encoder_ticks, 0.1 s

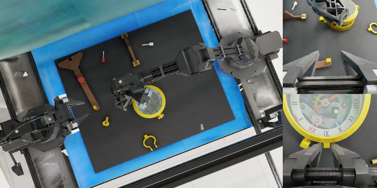R joints -4 49 -41 9 95 -142, -2 53 78, -18 -20 -96, -75 66 0, 12. L joints 0 -65 69 0 32 0, 1 247 202, 1 -81 -58, -100 -1 1, 42. Camera -108 43 1361, 7 -2 -100, -35 -94 0
2008,2603,1576,2156,3124,430,12,2048,1303,2832,2050,2410,2042,42

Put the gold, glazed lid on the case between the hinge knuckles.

2007,2603,1590,2155,3113,427,0,2048,1303,2832,2050,2410,2042,43
